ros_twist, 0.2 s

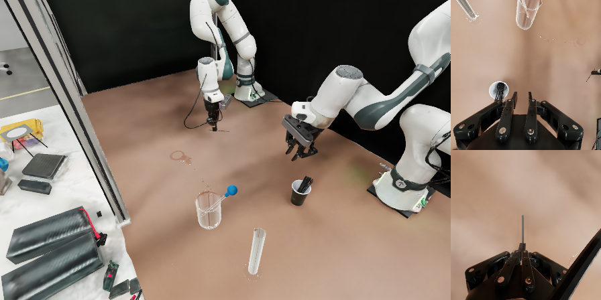R 421 -226 72, 0 16 -99, 76 64 10, 3. L 360 245 207, 14 -24 -96, 0 -97 24, 30. Camera 924 659 789, -41 -64 -65, -84 54 0

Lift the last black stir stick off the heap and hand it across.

right_twist: {linear: {x: -0.026, y: 0.112, z: 0.090}, angular: {x: 0.25, y: 0.06, z: -0.34}}
right_gripper: {position: 0.000}
left_twist: {linear: {x: 0.022, y: -0.126, z: 0.050}, angular: {x: -0.37, y: 0.03, z: -0.02}}
left_gripper: {position: 0.029}
